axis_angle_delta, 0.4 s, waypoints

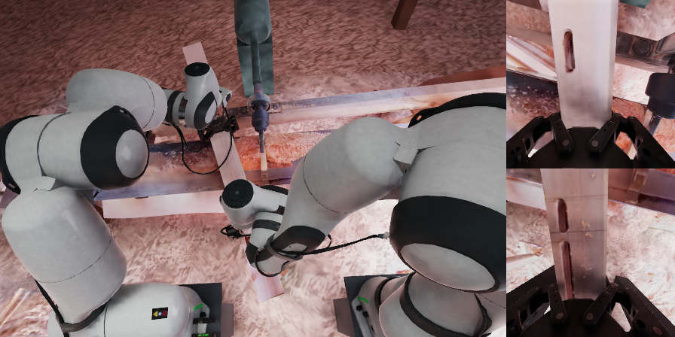R 220 69 20, 0 0 -100, 25 -97 0, 79. L 581 171 37, 0 0 -100, 26 -97 0, 83. Camera 3 -1 910, 45 6 -89, -4 -100 -9

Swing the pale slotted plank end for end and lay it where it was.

right position: 0.3 0.4 -0.5; rotation: -0.05 -1.00 0.03 0.4; gripper: 5.5
left position: 0.2 -0.1 -1.6; rotation: 0.20 -0.63 -0.75 0.6; gripper: 5.5
